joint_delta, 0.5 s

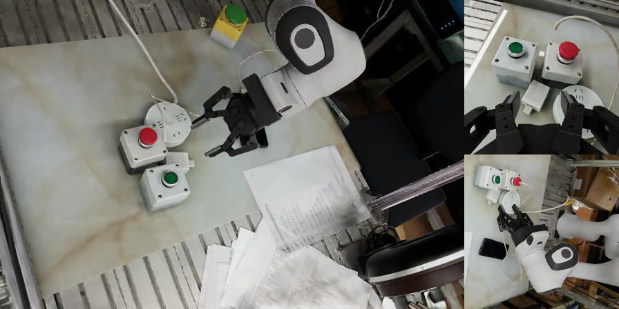R joints 23 28 -15 -119 -46 128 76, 561 -51 105, 0 -67 -74, -98 -16 14, 52. Camera 810 -407 749, -26 51 -82, 40 83 39

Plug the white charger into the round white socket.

R542657491677573332652499
